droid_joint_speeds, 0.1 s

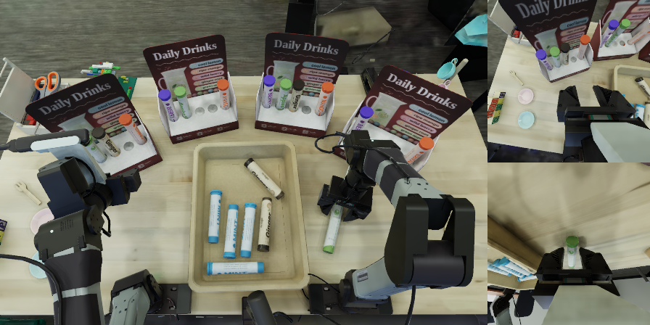R joints -2 95 56 -63 -3 17, 212 -241 17, -20 7 -98, -33 -94 0, 43. L joints 21 49 46 -43 9 9, 268 319 184, 70 10 -71, 14 -99 0, 49. Camera -13 3 844, 43 1 -90, 0 -100 -2

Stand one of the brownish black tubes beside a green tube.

[0.00, 0.00, 0.00, 0.00, 0.00, 0.00, 0.90, 0.00, 0.00, 0.00, 0.00, 0.00, 0.00, 0.47]
